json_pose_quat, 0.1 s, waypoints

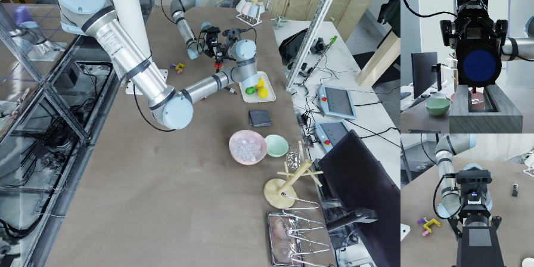R 513 -138 342, -24 78 -58, 96 29 0, 51. L 489 -55 248, 28 -95 -12, -96 -29 -1, 22. Camera 439 -1150 1009, -3 58 -82, 100 6 0
{"right": {"position": [0.513, -0.138, 0.342], "rotation": [0.367, -0.531, -0.714, -0.272], "gripper": 0.051}, "left": {"position": [0.489, -0.055, 0.248], "rotation": [0.396, 0.597, -0.448, 0.535], "gripper": 0.022}}

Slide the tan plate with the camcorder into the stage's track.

{"right": {"position": [0.508, -0.125, 0.342], "rotation": [0.367, -0.531, -0.713, -0.273], "gripper": 0.011}, "left": {"position": [0.489, -0.054, 0.248], "rotation": [0.396, 0.602, -0.445, 0.532], "gripper": 0.000}}
